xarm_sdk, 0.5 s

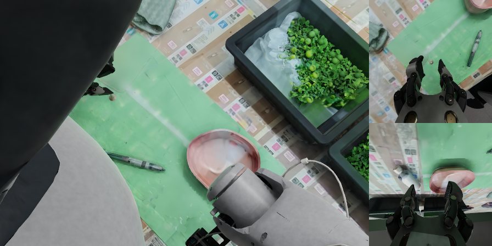R 286 -126 80, 16 9 -98, -3 100 8, 75. L 273 251 79, 49 -41 -77, -64 -77 0, 34. Camera 103 -167 941, 25 25 -94, 72 -70 0
right.set_servo_cartesian([286.0, -126.4, 79.9, 175.1, 9.4, -178.9])
right.set_gripper_position(531)
left.set_servo_cartesian([273.0, 251.3, 78.9, 179.8, -39.8, -39.6])
left.set_gripper_position(241)

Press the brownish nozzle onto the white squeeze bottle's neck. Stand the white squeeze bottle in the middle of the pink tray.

right.set_servo_cartesian([303.7, -176.7, 78.6, 178.5, 14.2, -165.1])
right.set_gripper_position(534)
left.set_servo_cartesian([272.8, 251.4, 78.8, 179.8, -39.8, -39.5])
left.set_gripper_position(239)
